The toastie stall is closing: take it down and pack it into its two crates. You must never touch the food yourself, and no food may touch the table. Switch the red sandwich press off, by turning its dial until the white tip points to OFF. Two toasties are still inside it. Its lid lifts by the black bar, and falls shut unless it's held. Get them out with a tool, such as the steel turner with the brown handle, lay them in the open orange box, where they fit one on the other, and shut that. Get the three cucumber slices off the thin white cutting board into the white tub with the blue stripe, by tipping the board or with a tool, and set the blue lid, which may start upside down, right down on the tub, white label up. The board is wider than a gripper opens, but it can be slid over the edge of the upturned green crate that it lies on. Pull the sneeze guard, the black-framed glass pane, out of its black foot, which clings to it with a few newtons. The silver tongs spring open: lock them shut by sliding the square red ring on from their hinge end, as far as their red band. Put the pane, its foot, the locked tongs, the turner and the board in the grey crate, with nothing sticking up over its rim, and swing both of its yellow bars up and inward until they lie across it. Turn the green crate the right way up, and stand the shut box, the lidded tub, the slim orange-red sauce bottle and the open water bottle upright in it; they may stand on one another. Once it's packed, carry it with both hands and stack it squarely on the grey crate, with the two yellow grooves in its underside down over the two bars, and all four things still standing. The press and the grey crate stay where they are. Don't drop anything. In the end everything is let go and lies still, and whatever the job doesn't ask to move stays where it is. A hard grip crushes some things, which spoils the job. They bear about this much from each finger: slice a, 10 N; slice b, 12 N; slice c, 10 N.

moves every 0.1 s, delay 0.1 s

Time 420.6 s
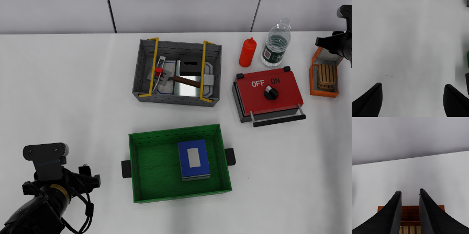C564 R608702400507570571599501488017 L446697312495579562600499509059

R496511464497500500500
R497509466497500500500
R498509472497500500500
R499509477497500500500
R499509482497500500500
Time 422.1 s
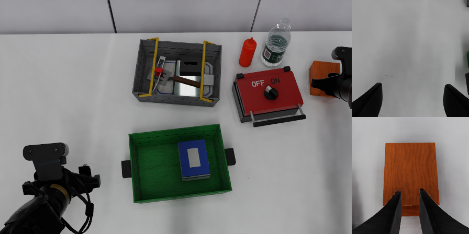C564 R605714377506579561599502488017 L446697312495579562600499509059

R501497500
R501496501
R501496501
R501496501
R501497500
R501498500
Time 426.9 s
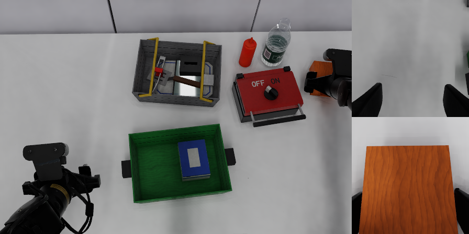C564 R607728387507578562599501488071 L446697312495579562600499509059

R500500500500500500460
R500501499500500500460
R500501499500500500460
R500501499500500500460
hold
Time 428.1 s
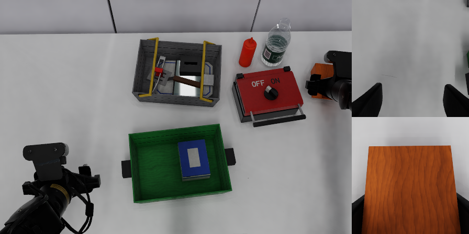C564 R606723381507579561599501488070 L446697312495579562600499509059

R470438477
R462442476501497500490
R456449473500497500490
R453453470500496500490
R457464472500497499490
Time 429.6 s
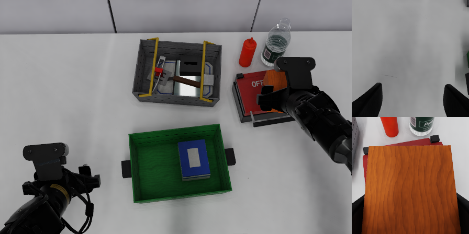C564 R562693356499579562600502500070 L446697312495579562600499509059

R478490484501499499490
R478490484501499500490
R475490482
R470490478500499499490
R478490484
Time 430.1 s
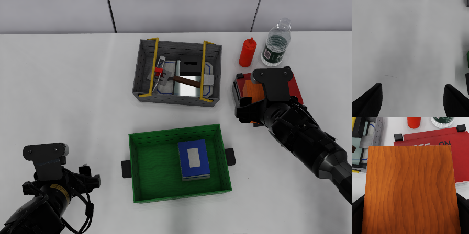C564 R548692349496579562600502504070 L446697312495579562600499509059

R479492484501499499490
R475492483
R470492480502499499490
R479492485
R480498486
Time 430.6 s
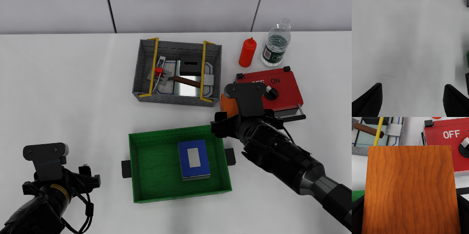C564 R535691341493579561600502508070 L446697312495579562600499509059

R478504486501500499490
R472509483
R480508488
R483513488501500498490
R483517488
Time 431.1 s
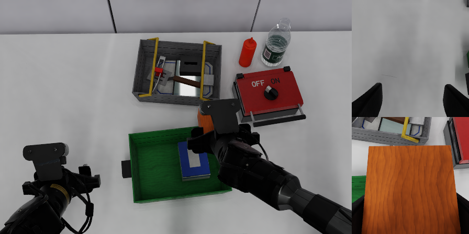C564 R524695335491578561599503510070 L446697312495579562600499509059

R478523486501500498490
R483516490
R485518493
R486519494502499499490
R486521494
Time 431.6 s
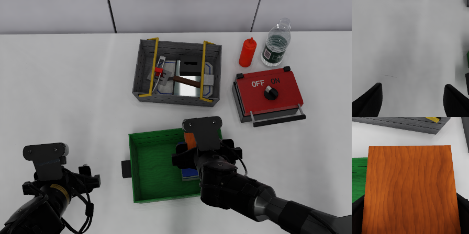C564 R517705330492579561599502511070 L446697312495579562600499509059

R490514496
R496511500
R500510502
R502511503
R501510503
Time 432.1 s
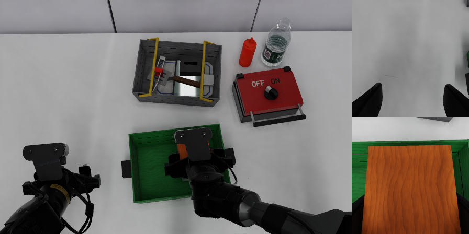C564 R514712328491579561599502512070 L446697312495579562600499509059

R501508503
R501503503
R502503503
R502503503
R502505503
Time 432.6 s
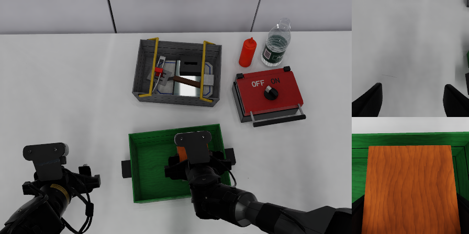C564 R513716328490579561599503512070 L446697312495579562600499509059

R502505503
R502501503
R502500502
R503500502
R503500502
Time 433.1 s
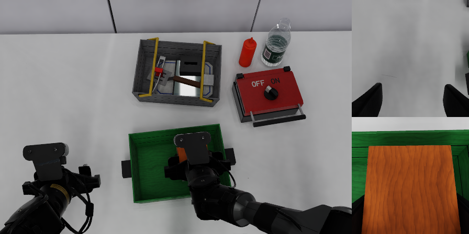C564 R513717328490578562599503512070 L446697312495579562600499509059

R503500502
R503500502
R502500501
R502500501
R502500501
R502500500
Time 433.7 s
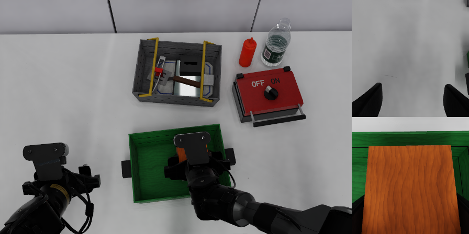C564 R513717328490578562599502513070 L446697312495579562600499509059

R502500500
R502500500
R502500500
hold
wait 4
R500500500500500500515
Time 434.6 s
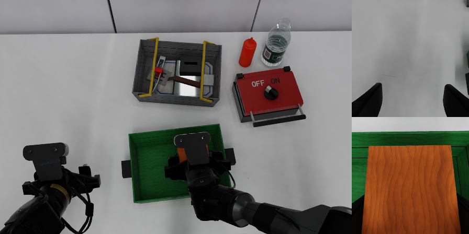C564 R513717328491578562599502512070 L446697312495579562600499509059

R500500500500500500515
R500500500500500500512
hold
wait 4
R500485500
R500471500
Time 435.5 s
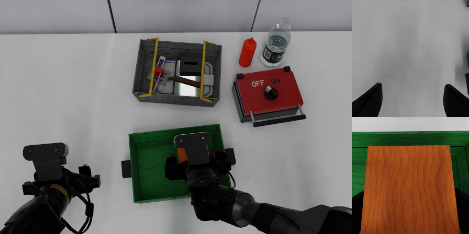C564 R514717328492578562599501512083 L446697312495579562600499509059

R503461504497499500500
R504456508495498500500
R511471518489494501500
R516486526484491503500
R516490534487488507500
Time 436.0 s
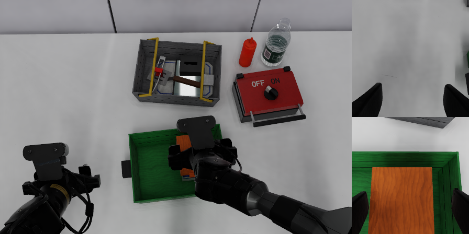C564 R518706333491585552599501515083 L446697312495579562600499509059

R511487539493487511500
R506485540498486512500
R505482542503487513500
R506480543506489513500
R508479545509490513500
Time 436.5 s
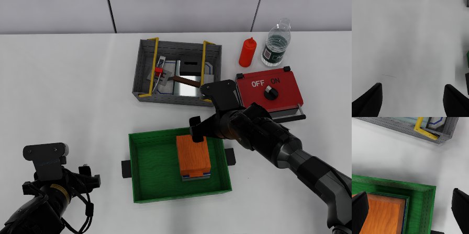C564 R525703347472587541594517529083 L446697312495579562600499509059

R505482535508494510500
R508483535510496508500
R513484538512497507500
R519483544515497507500
R515485536513499506500
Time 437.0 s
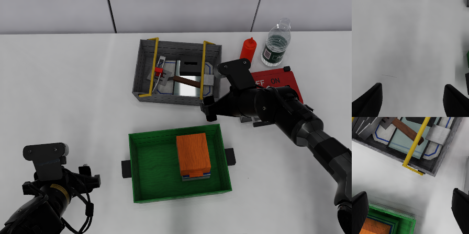C564 R530700359460580545589523538083 L446697312495579562600499509059

R518485535513501505500
R522484536514502503500
R528484540515503502500
R523485533513503502500
R526485531513504501500
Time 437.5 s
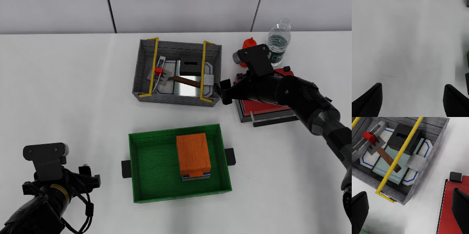C564 R538698370457572555589522541083 L446697312495579562600499509059

R530486531513505500500
R536486535514506499500
R529487528511505499500
R531487527511506498500
R535487526511506497500
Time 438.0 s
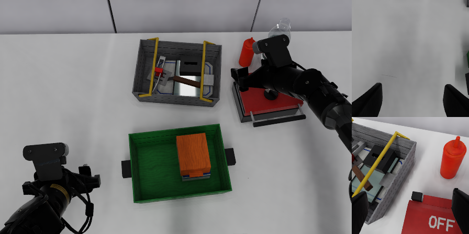C564 R548697379459565564590518539083 L446697312495579562600499509059

R542487529512507495500
R534488524510507496500
R535489522510507496500
R537490521509507496500
R540491521509508495500
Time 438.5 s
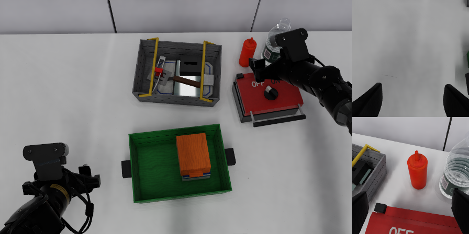C564 R561696386466560572593510535083 L446697312495579562600499509059

R537491519508508495500
R528494520507506496500
R520496521506505497500
R515497520505504498500
R513497518504504498500
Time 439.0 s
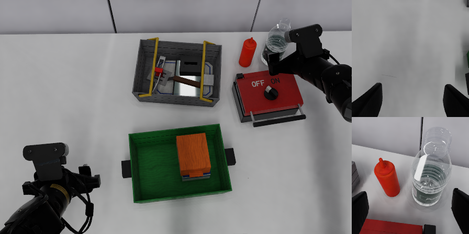C564 R570698392473558577595504530083 L446697312495579562600499509059

R512496515504504498500
R512495514504504498500
R513495513504504498500
R513494513504504498500
R512494514504504498500
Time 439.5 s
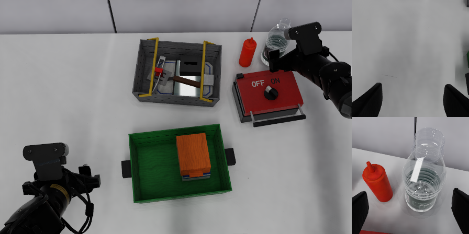C564 R571700395475557578596503529083 L446697312495579562600499509059

R511493511504503499500
R510492508503503499500
R509491507503503499500
R508491506503503500500
R508491506503503499500
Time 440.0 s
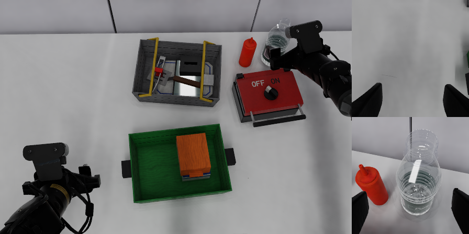C564 R572700397476557579596502528083 L446697312495579562600499509059

R508492506503502499500
R507493505503502499500
R505495503
R502497501
hold
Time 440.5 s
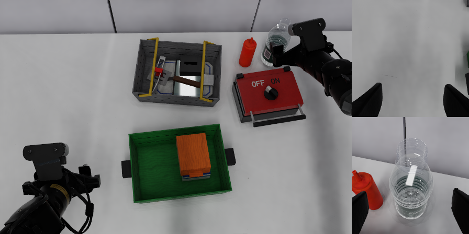C564 R574698398478555581596500526083 L446697312495579562600499509059

hold
hold
R498508508500500500506
R497516515500500500506
R497518515
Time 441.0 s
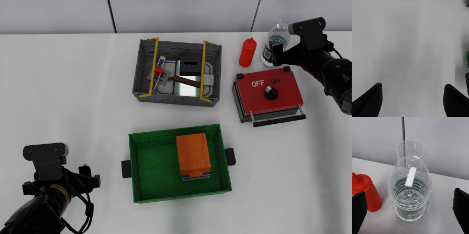C564 R574699401478554581597500526089 L446697312495579562600499509059

R495518514
R494514513
R494510513
R494507508
R494506506
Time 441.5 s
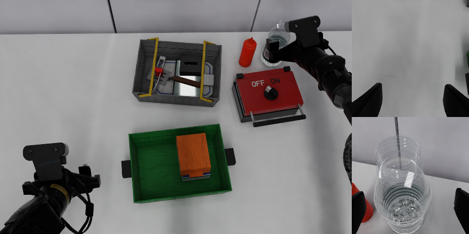C564 R574705406479554581597500525089 L446697312495579562600499509059

R493506506
R493506507
R493507507
R493507506
R493507505
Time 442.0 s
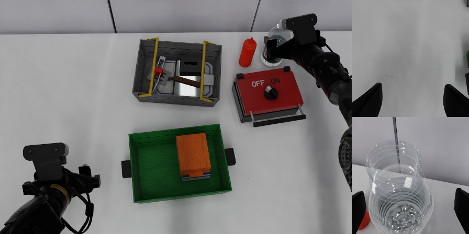C564 R574707409479554581597500525089 L446697312495579562600499509059

R493505503
R493504501
R493503499
R494503499
R494503499
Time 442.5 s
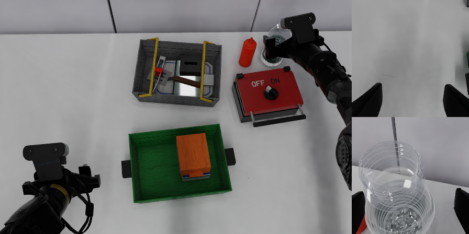C564 R574708410479554581597500525089 L446697312495579562600499509059

R494503499
R495502499
R496501499
R498501499
hold
hold
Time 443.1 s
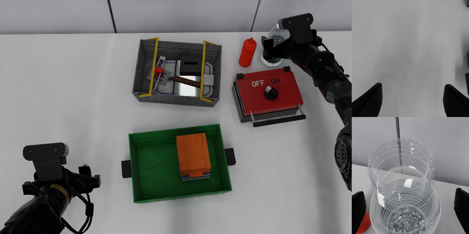C564 R572708410479555581597500526089 L446697312495579562600499509059

R499500500500500501492
R500500500500500501492
R500500500500500500485
R500500500500500500485
R500500500500501500485
R500500500500501500485
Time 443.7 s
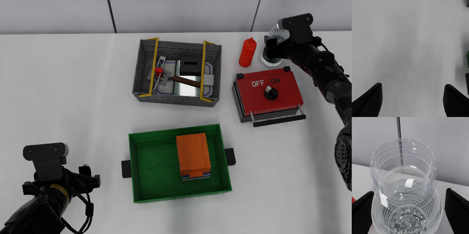C564 R572708410478555581597501526064 L446697312495579562600499509059

R501500500500501500485
R502500500500501500485
R502500500500501500492
R502500500500501500492
R501500500500500500492
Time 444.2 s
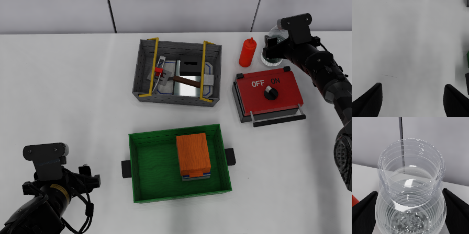C564 R571708410478555581597501526062 L446697312495579562600499509059

hold
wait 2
R501484500
R501468499501500500490
R500453499
R500440500503499501490
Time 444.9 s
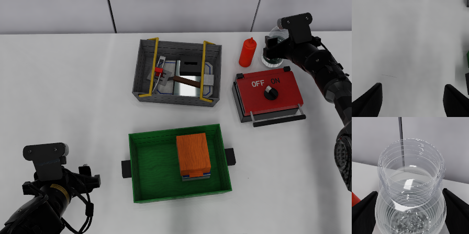C564 R571708408478559578597502526062 L446697312495579562600499509059

R499427501506500501490
R499421501507501500490
R491421493507500500490
R481423484506499500490
R470427475506497500490
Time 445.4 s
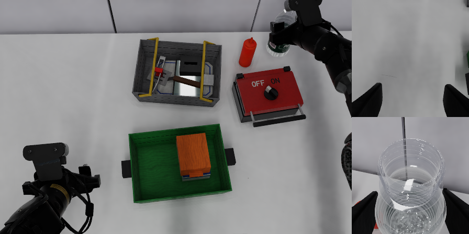C564 R570687406478559578596501527062 L446697312495579562600499509059

R462431469505496501490
R463443469505495501490
R467454470505495501490
R471461473505496501490
R471467473505496501490
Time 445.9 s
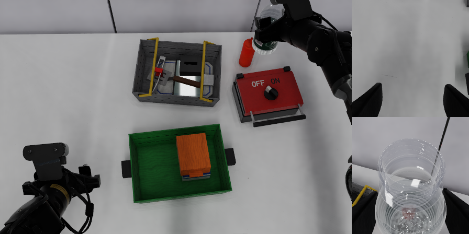C564 R555672394472558576594502534062 L446697312495579562600499509059

R470469472505496501490
R470471472505496501490
R468473472506496502490
R467475472506496502490
R468476474507496502490
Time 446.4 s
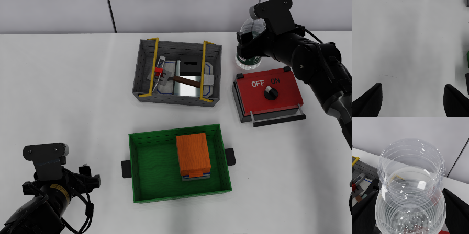C564 R542670381467561572592502540062 L446697312495579562600499509059

R468476475508496502490
R468475475508495503490
R468475475508495503490
R468475474508495503490
R467475474508496503490
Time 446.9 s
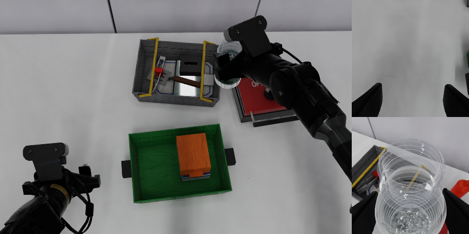C564 R529670369462561570588502547062 L446697312495579562600499509059

R467475475507496504490
R467476475507495504490
R466477474507495504490
R467478474507495504490
R466481474507495505490
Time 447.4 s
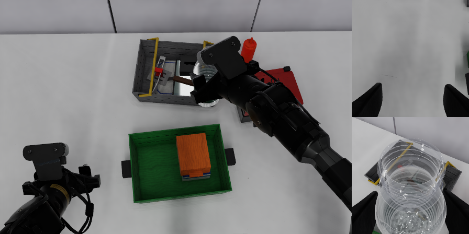C564 R516670357458561567585501552062 L446697312495579562600499509059

R466485474506494505490
R467487475506494505490
R467492475504493506490
R468497476502491506490
R468499476501490507490
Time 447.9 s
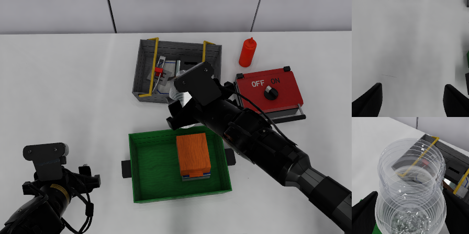C564 R504674345453561563581502559062 L446697312495579562600499509059

R469503478503489509490
R469508479505489512490
R469510480506488513490
R471514483506491511490
R474516487505494508490
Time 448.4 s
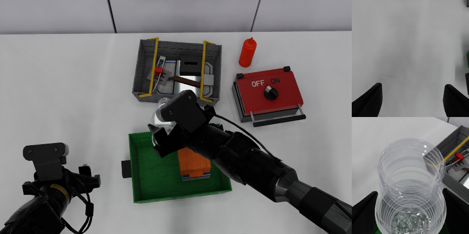C564 R494685335439558555572510569062 L446697312495579562600499509059

R480508493505497506490
R486509498505500505490
R491510502506502505490
R494514506509507503490
R496514507510510500490
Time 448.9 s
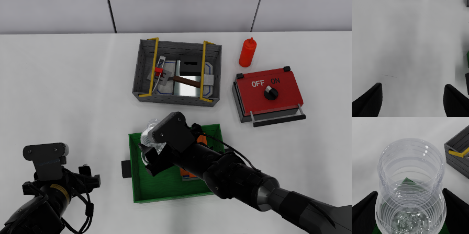C564 R489697331437556554570511570062 L446697312495579562600499509059

R498507508511510499490
R500503509508509499490
R500500509506507499490
R500499509505506499490
R499498508504505499490
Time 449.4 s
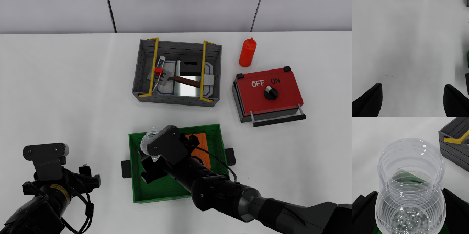C564 R489705332446557562577504564062 L446697312495579562600499509059

R498495508504504500490
R497494507505503501490
R497496506504502501490
R497499506503502500490
R498499506503502500490
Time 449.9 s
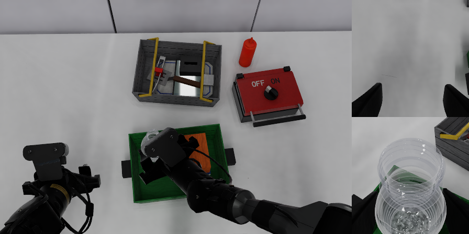C564 R489706332448556565579502561062 L446697312495579562600499509059

R498499505
R499499504
R499499504
R499499504
R499499504
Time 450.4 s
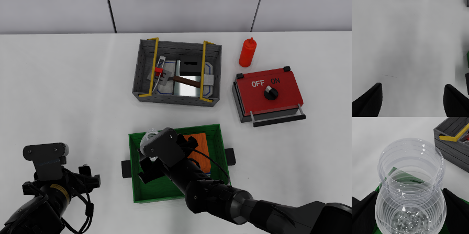C564 R488706333449555566579502561062 L446697312495579562600499509059

R500499503
R500499502
hold
hold
hold
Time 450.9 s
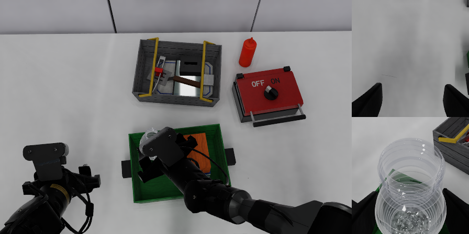C564 R488706333449554567580501560062 L446697312495579562600499509059

hold
R500499501500500500515
R500499500500500500515
R500499500500500500510
hold
hold
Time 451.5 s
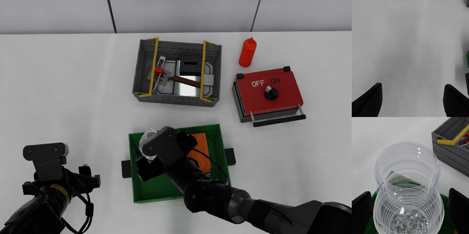C564 R488706334449554567580500560076 L446697312495579562600499509059

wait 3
R504489493
R508477487498499499500
R511464482
R511457479498497500500
R509454480500497502500
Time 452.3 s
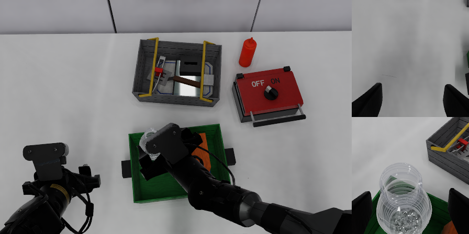C564 R492695331450554568581501559076 L446697312495579562600499509059

R508452482502497503500
R503455502504498507500
R499457522506498510500
R497467536505499511500
R498475540504498510500
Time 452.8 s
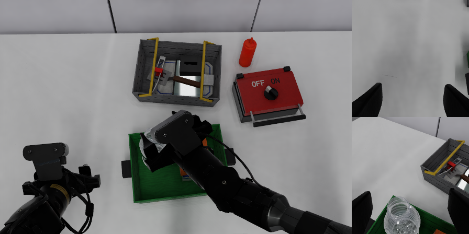C564 R494676336445544571580505559076 L446697312495579562600499509059

R498485539502497508500
R502494538499498505500
R506499538498499502500
R510502538497499500500
R515507536496500500500
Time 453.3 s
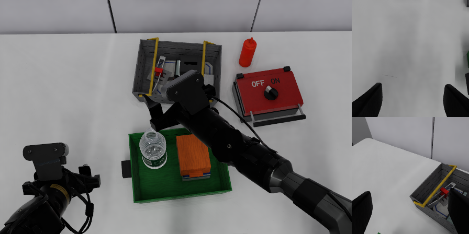C564 R496672353442539571580511559076 L446697312495579562600499509059

R518511534495500499500
R520513532495500498500
R523515530495500497500
R526517527495501497500
R528518525494502497500
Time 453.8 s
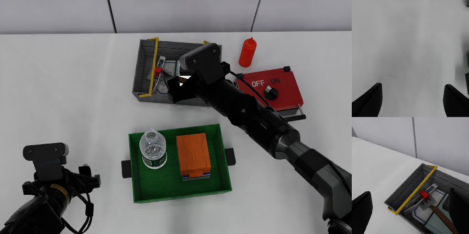C564 R506677368445544571582512556076 L446697312495579562600499509059

R530519524493503496500
R531518522492504495500
R533518521492505495500
R535519519492507494500
R536519518492508494500
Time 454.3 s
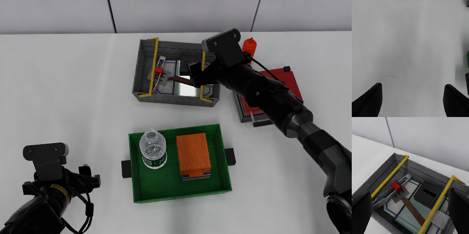C564 R520683378453554570586512549076 L446697312495579562600499509059

R537519518492509494500
R539518517492509494500
R540517516493510494500
R541516515493510494500
R541516514494510494500
